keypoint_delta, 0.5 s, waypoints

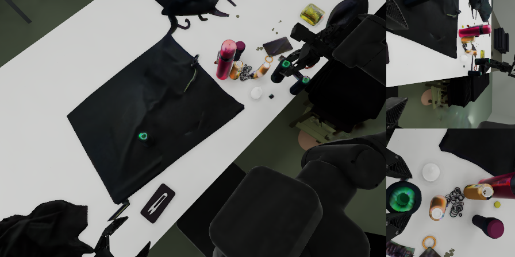R 393 807 491, -31 94 12, 37 0 93, 53. L -166 741 -129, 63 41 66, 73 0 -69, 100. Camera 994, 0 97 26, 100 0 0

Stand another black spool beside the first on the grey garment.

R433471468512500540481499463 L500500500496499504503499497
